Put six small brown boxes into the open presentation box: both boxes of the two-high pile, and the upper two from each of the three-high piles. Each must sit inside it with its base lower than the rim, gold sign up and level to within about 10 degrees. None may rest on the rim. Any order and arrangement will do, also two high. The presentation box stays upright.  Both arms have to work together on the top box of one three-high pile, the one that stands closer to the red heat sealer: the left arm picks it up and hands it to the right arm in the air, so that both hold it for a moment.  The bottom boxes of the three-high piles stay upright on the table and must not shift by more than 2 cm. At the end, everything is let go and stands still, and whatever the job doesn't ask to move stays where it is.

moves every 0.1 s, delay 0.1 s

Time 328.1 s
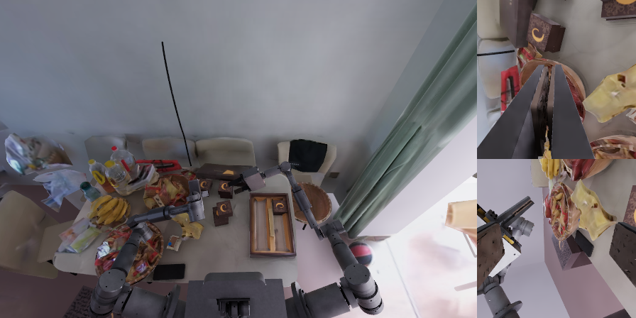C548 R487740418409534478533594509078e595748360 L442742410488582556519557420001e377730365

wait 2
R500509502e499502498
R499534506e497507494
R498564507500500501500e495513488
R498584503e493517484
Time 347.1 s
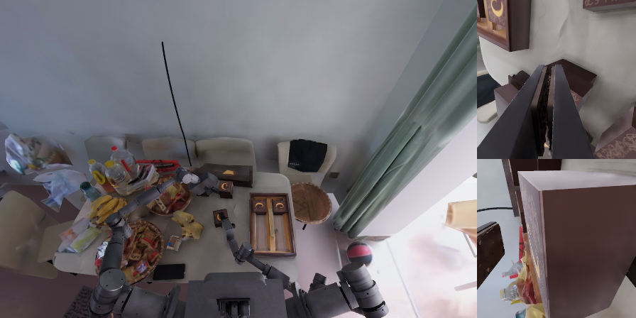C548 R469799405463534587508594467074e579778299 L464778438556582513421558481001e358720363

R500491500500500500484
R500496500500500500487
R500498500500500500484
R500498500500500500487
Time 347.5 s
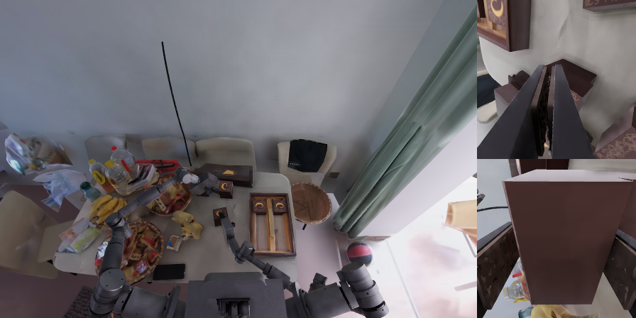C548 R469796405463534587508594467049e579778299 L464778438556582513421558481001e358720363

R500498500500500500487
R500498500500500500489
R500496500500500500492
R500494500500500500492
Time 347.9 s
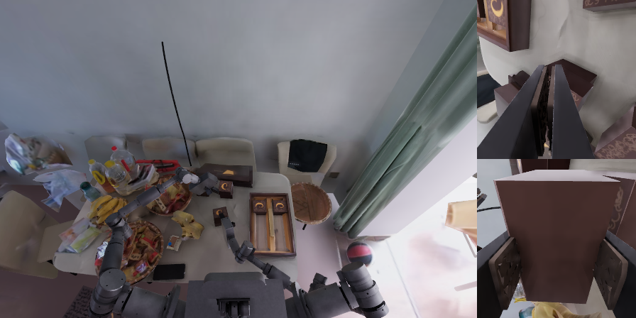C548 R469795405463534587508594466040e579778300 L464778438556582513421558481001e358720363

R500485501500500500492
R500476500
R518472499497501500490
R536472499494503500490
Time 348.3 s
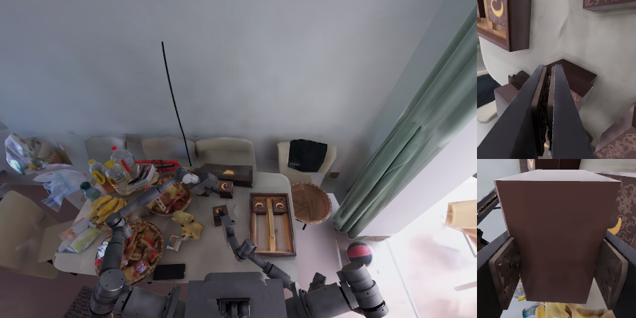C548 R470787404463535586508594466040e580778300 L464778438556582513421558481001e358720363

R542471499493503500490e519502504
R543472498493503499490e517501506
R543473499493504499490
R542471499493504500490
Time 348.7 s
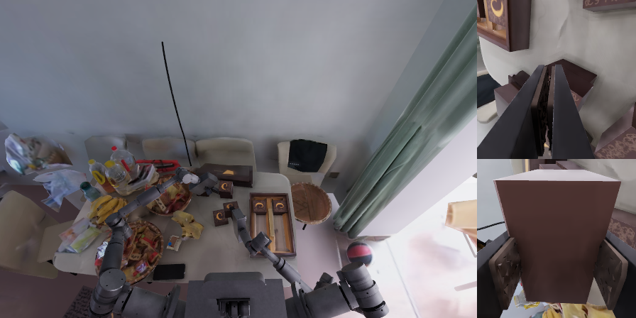C548 R488774404468544584507589456040e586779301 L464778438556582513421558481001e358720363

R523484498496501501490
R505496499
hold
hold
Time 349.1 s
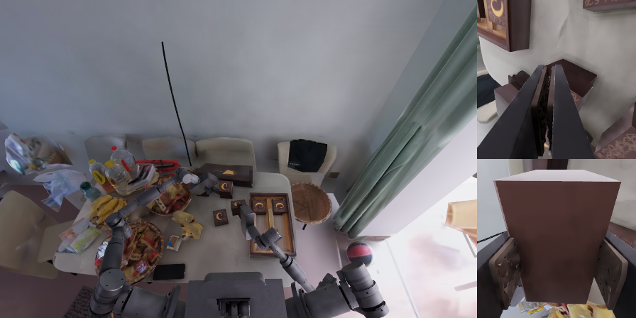C548 R497769404470548582505587451040e588779301 L464778438556582513421558481001e358720363

hold
R510504503498501499490e503500499
R536515507493504499490e513501496
R566526509488508500490e526501491
R588530506485509500490e535500487
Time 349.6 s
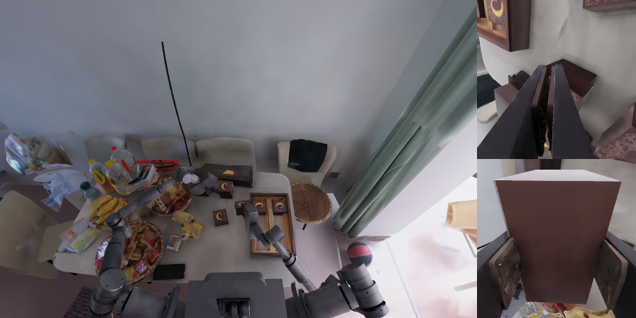C548 R507773406473554580504583445040e592779300 L464778438556582513421558481001e358720363

R599527500484508499490e541498484
R598519494486507499490e541496484
R586512487488506498490e539494483
R565505486491504499490e530494486
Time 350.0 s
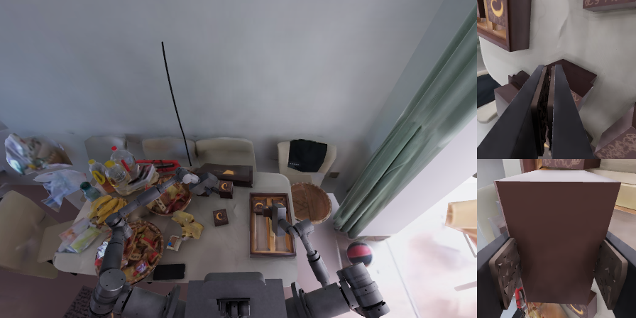C548 R546783405482571568498569428040e607778294 L464778438556582513421558481001e358720363

R540501491496502499490e520496490
R516501496e508498495
R503501499
hold
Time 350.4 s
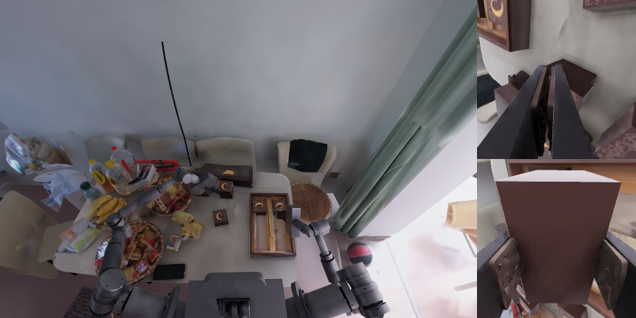C548 R561783403485575565497565424040e615776291 L464778438556582513421558481001e358721363

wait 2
L499500501500498501500e500500500
L498501505500495501500e501502500
L495504511500492502500e504504500
L493505516499489503500e507506500
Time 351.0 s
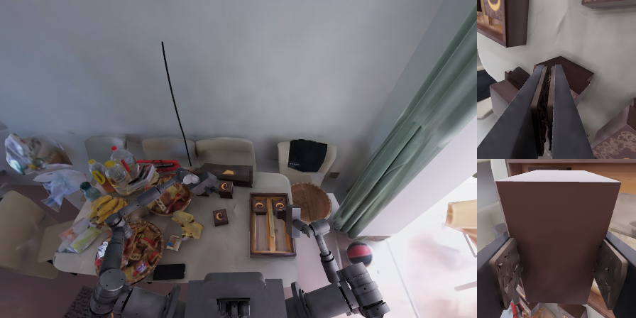C548 R561783403485575565497565424040e615776291 L463779440554583516421556477001e359721363

L491505520498486503500e509508500
L490505523499483503500e509509500
L487505526500480503500e510511499
L485504528500478502500e511512499
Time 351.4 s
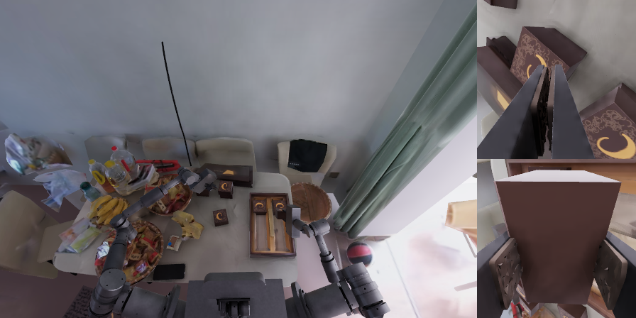C548 R561783403485575565497565424040e615776291 L458781449545585526426553457001e362725363

L484504528500477501500e512512499
L483503527501477501500e512512498
L482502526502476501500e512512498
L483501524502477499500e512511498
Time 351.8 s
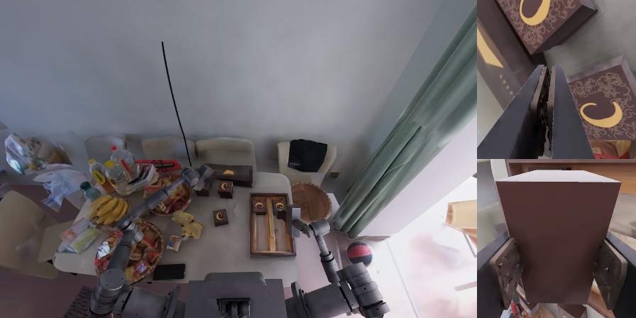C548 R561783403485575565497565424040e615776291 L451782461532585541446552434001e367730362

L483500522502479499500e511510498
L484499518502480499500e510509498
L486498515503483498500e508509497
L488499512503486498500e506508497
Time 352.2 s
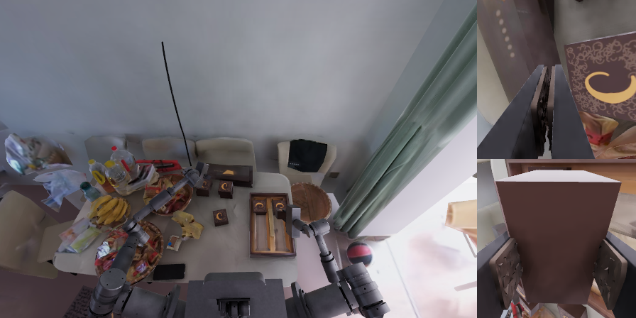C548 R561783403485575565497565424040e615776291 L443782470519583552470555422001e372734362

L491500508502490499500e505505498
L495500505501495500500e503503499
L499500502e501501500
hold
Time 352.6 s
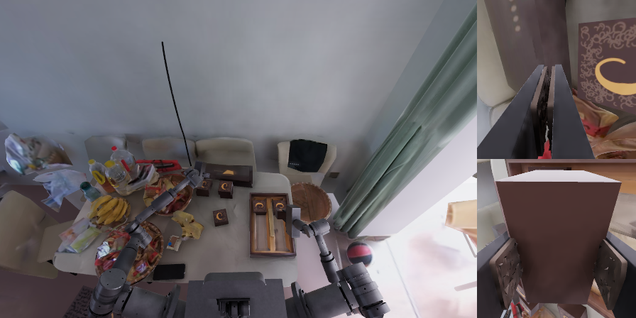C548 R561783403485575565497565424040e615776291 L440782473513582556481557420001e374736361

hold
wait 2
R500505500 L500506502500499500500
R500510500 L500511504
R500512500 L501513504500499500500
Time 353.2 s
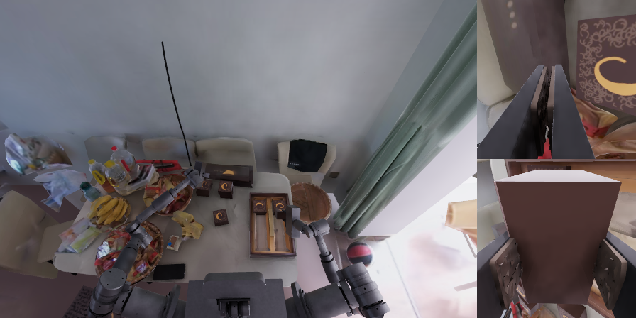C548 R561784402485575565497565424040e615776290 L440783474512582556482557420001e375736361

R500513500 L502513504
R501512500 L501513505500499500500
R501512500 L501513505
R500512499 L501512504500499500500
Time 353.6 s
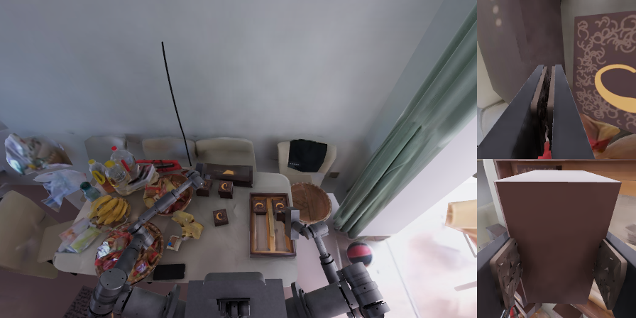C548 R561789402485575565497565424040e616776286 L440789476511582556483557420001e377737361

R500513499 L501511505
R500514500 L502510505
R500514500 L502509505
R500514500 L502509505
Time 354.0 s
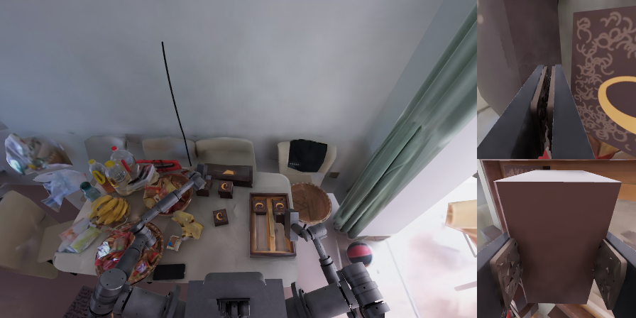C548 R561795402485575565498565424039e617776283 L440794478511582556484557419001e380738361

R501514500 L501509505
R501514500 L501509505
R500508500 L501506503
R500503500500500501540 L500501495
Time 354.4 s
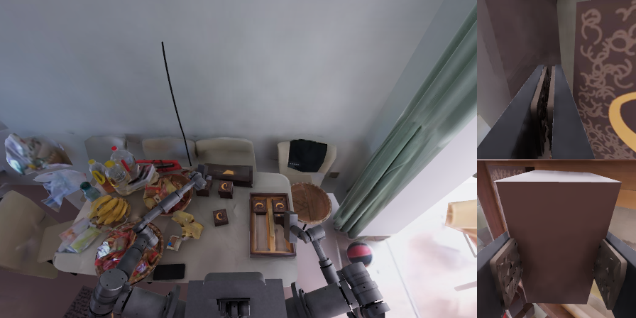C548 R561801402485575565498565424039e617775281 L440798480511582556484557419001e382738361

R500502501500500501540 L498498489
R500507497500500500524 L498498490
R500511494 L497499492
R500512492 L497500492
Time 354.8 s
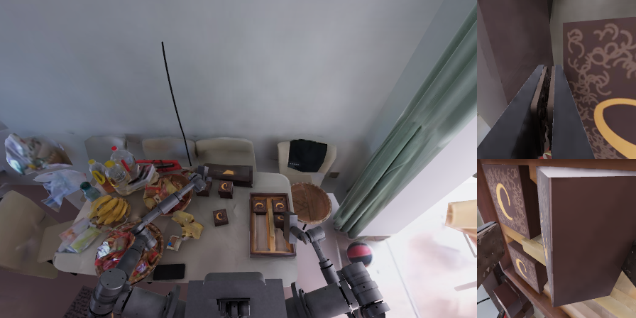C548 R560803402484574565497565424079e618775279 L441797477511582556484557420001e379739360

R500508494 L498500494
R500506492 L498500495
R500506489 L498499493
R500507487 L498499492
